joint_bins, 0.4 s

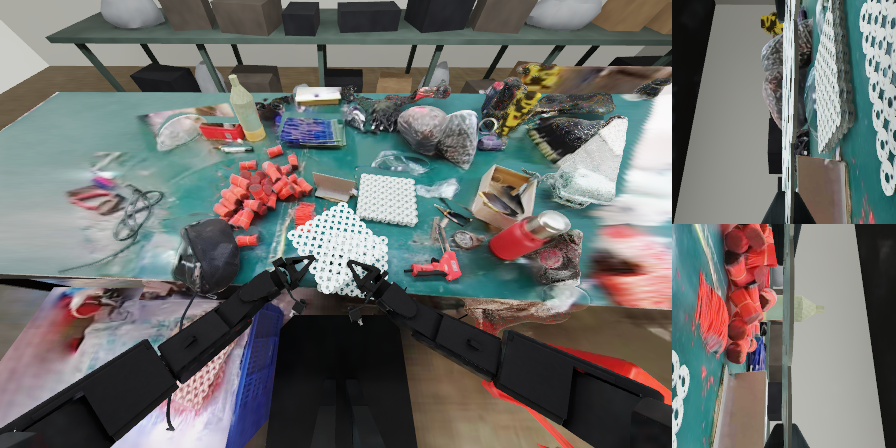R joints 0 31 61 -90 75 -28 10, 385 -20 95, 69 73 1, -1 0 100, 2. L joints -7 -34 -42 88 -67 29 17, 399 92 95, 58 -82 -1, -1 1 -100, 2. Torso joints 40. Base. Camera 220 23 598, 50 0 -86, 0 -100 0

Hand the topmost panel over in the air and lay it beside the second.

128 128 128 128 128 129 128 0 128 128 128 129 128 128 128 0 128 128 128 128
